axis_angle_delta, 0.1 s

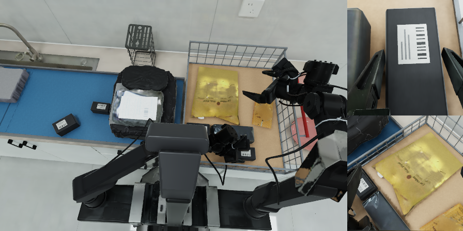R 357 -255 350, 58 64 -50, 74 -67 -1, 106. L 186 -276 65, -2 -81 -59, -100 3 1, 62. Camera -41 2 936, 41 3 -91, 6 -100 0

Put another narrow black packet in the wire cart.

right rotation: -0.51 -0.76 -0.41 0.1
left position: 0.4 1.0 2.2; rotation: -0.06 0.58 0.81 0.2; gripper: 6.2
